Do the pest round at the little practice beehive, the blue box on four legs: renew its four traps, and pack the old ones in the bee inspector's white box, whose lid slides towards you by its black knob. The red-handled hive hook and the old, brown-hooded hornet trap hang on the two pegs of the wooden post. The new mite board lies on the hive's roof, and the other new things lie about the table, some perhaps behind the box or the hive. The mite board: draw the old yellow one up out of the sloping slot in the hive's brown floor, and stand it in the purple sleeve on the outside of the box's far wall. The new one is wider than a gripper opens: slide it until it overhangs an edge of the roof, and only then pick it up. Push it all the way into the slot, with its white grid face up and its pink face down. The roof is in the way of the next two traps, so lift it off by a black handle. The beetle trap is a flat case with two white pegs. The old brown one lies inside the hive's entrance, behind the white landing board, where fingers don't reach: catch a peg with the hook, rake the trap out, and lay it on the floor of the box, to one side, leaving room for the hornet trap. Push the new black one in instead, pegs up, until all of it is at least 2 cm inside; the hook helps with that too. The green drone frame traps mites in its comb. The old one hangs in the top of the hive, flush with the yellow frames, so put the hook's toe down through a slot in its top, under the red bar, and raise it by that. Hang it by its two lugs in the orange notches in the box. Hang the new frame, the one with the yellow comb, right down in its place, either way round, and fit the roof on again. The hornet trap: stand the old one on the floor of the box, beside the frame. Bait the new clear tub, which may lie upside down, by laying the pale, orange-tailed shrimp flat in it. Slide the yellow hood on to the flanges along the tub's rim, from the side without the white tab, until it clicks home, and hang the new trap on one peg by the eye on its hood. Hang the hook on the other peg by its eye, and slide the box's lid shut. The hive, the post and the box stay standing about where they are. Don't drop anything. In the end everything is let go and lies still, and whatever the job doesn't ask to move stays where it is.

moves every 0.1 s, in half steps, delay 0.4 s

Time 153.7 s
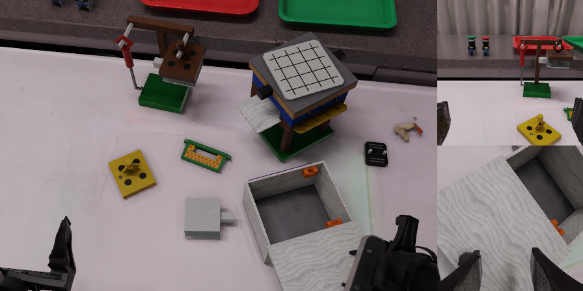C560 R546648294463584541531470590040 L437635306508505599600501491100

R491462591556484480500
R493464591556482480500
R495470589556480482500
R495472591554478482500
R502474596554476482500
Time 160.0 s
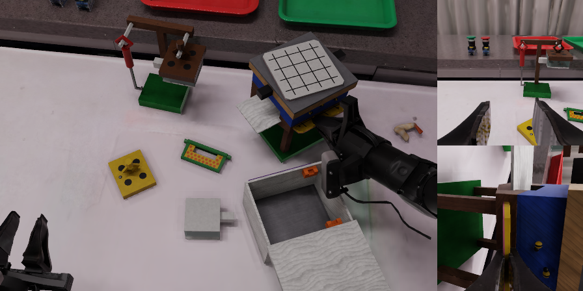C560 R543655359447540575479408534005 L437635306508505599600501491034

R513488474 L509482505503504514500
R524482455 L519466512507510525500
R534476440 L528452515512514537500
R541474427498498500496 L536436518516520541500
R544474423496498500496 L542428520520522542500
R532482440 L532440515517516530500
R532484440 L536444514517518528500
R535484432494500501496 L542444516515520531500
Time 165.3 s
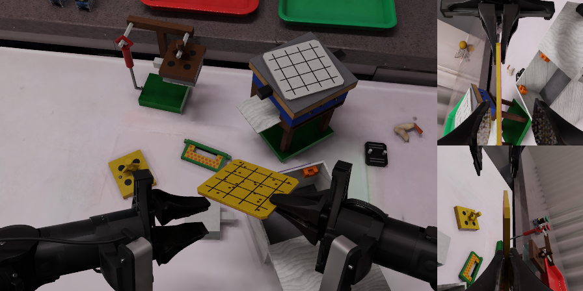C560 R518629309413524543503415552005 L497628304590526535496585447034

hold
hold
hold
hold
hold
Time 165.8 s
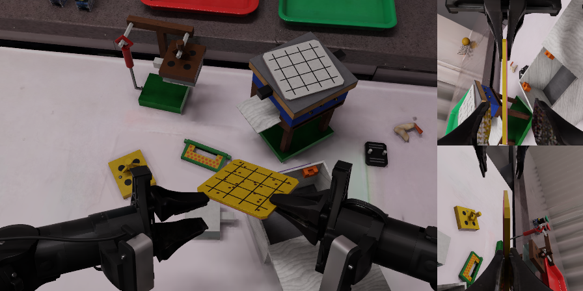C560 R518629309413524543503415552005 L497627305590525536497585448034

L517502504
L531502509502502498500
L527502511
L526506515
L526508515
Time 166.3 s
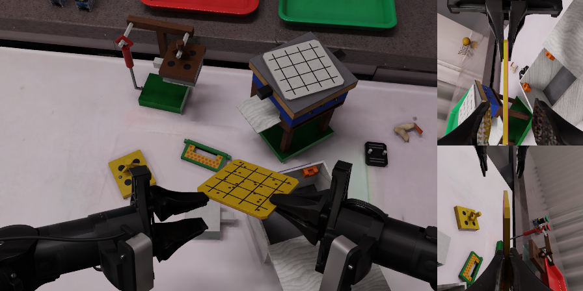C560 R518629309413524543503415552005 L497627305590525536498585447034

L526508513
L523506512
L517504506
L515504505
L517506504
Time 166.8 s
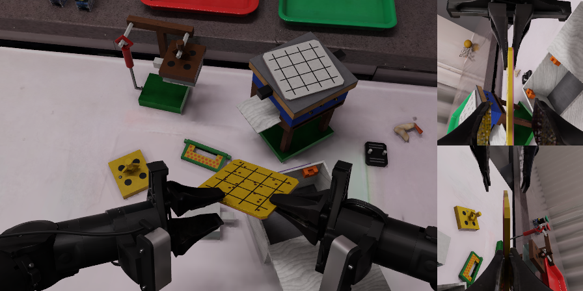C560 R518629309413524543503415552005 L503627307590524536499585447034

L519506506
L519506506
L512502503
L508500499
L506498495
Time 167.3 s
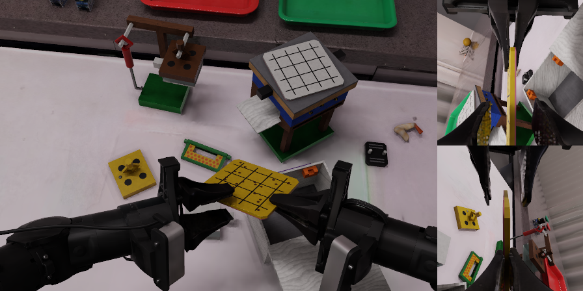C560 R518629309413524543503415552005 L505628309590525537499585447034

L506498495
L506498495
L506498495
L504498496
L504498496
L502498498
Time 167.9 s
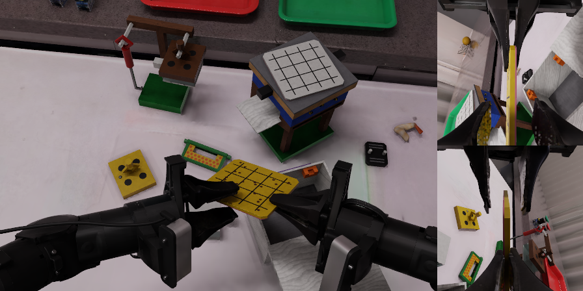C560 R518629309413524543503415552005 L506629310590525537498585447034

L502498498
hold
hold
hold
hold
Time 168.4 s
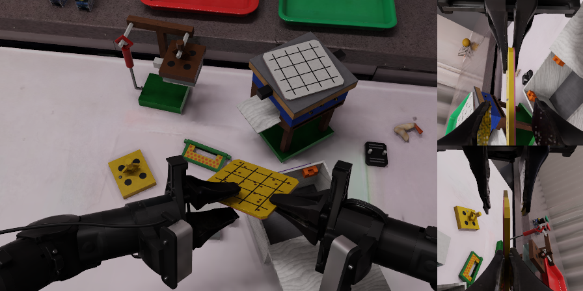C560 R518629309413524543503415552005 L507629309590525536498585448034

L500500500500500502466
L500500500500500502466
L500502500500500502480
hold
hold
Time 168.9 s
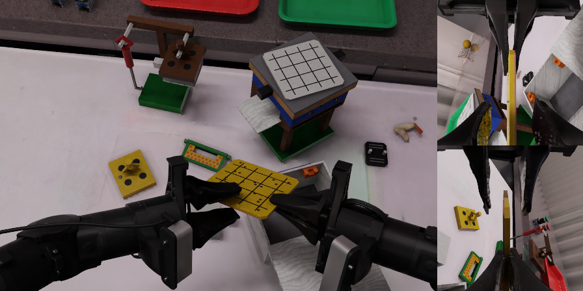C560 R518629309413524543503415552005 L507628309590524536498585448020

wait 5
R500500498500500500519
R500500498500500500519
R500500498500500500513
L502496498
L502494496
L502494496
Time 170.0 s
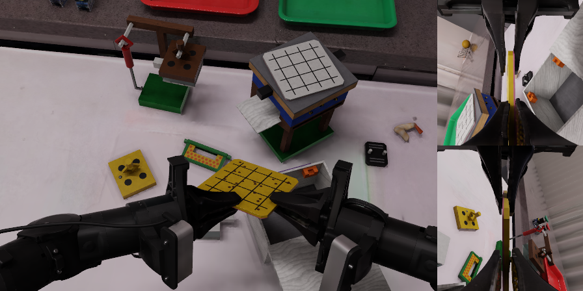C560 R518629309413523543503415552022 L507629309590526536497585448005

R517498492 L502494498
R535494484498502498500 L502494498
R558496480490508503500 L500496498
R572502478481514508500
R563512491473520515500 L508504501496496502496
